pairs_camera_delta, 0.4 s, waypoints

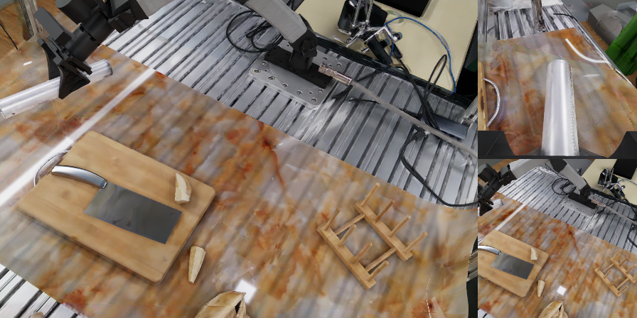R -413 -161 965, -71 71 5, -65 -67 36, 39. Camera 800, 13 -59 -80

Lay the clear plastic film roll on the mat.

position x=-20 y=+19 z=+29 rotation rx=-0.4 ry=+0.7 rz=-2.5 grip=-11
